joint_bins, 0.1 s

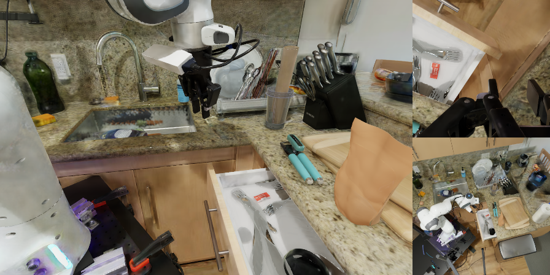R joints -3 -30 -7 -158 5 137 -10, 394 -50 324, 17 9 -98, 6 99 10, 37. Camera 39 -431 515, 62 63 -46, 71 -70 -1

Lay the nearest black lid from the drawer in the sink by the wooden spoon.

120 138 126 125 122 144 129 108
